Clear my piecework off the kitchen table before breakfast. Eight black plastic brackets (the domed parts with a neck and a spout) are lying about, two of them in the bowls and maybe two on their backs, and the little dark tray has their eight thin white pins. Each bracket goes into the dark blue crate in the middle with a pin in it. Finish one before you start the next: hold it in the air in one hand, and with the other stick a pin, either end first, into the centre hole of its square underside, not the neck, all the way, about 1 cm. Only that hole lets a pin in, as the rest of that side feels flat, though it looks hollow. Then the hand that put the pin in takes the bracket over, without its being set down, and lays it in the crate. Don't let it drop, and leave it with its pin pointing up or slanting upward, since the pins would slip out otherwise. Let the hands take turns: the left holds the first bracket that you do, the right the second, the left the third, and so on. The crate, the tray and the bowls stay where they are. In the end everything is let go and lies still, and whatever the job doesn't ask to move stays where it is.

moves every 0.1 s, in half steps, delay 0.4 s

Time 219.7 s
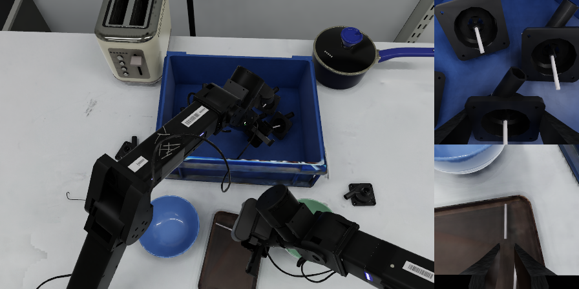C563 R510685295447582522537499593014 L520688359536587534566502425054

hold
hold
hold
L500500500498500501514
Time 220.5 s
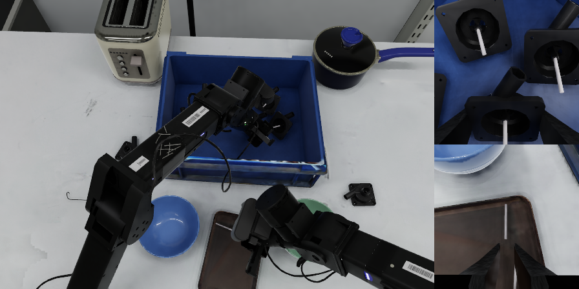C563 R510685295447582522537499593014 L520688359536587535566502425054

hold
L495478496
L490452493
L472420489500502500494
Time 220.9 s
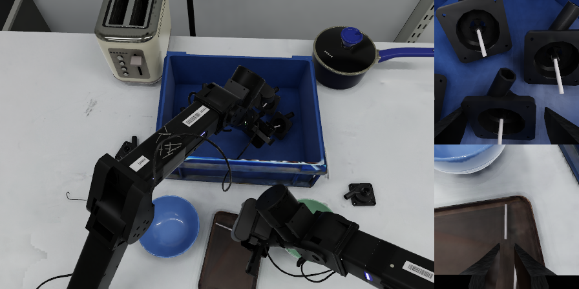C563 R510685295447582522537499593014 L520688359536587534566502425065

L456400485501506502494
L431406482500512503489
L416420478498516507492
L416446478496516508489
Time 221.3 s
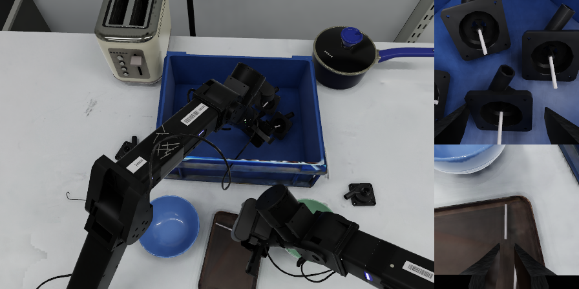C563 R510685295447582522537499593014 L519683358535587534566502425064

L424464479496514505493
L432470479497514502500
L461480484498512501500
L458482487500512503492
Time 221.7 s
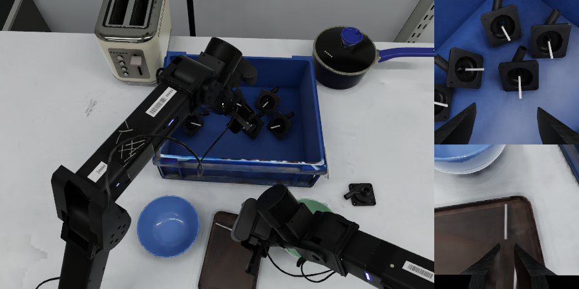C563 R510685295447582522537499593014 L506666356535588532562504422051

L445484484498512504492
L430478483497512502500
L452482489498508501500
L457488482498512501500
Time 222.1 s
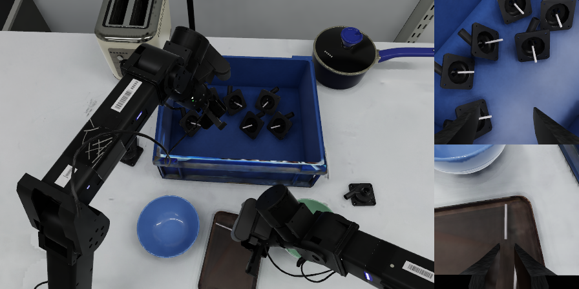C563 R510685295447582522537499593014 L494661354534589529558504418044

L447490480498514501500
L428484481498512501500
L453488488500508500500
L460494483498512501500
